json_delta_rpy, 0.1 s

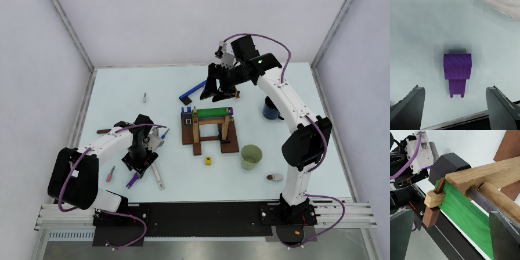R 355 -24 262, 19 74 -65, 33 -67 -66, 59. L 167 261 38, -4 2 -100, -61 -79 0, 48. Camera -185 7 961, 50 2 -87, 0 -100 -3

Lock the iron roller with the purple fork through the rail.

{"right": {"grip": 0.70}, "left": {"position": {"x": -0.2, "y": -0.2, "z": -2.7}}}
